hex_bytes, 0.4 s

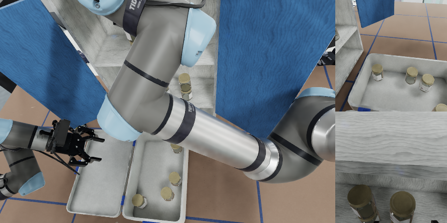R -103 314 492, 0 68 73, 100 0 -1, 72. L -367 650 270, 71 71 1, 2 0 -100, 72. Camera 923, -15 84 53, 98 18 0

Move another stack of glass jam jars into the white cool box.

85A7FE9998008008002F18008008008008008002CD
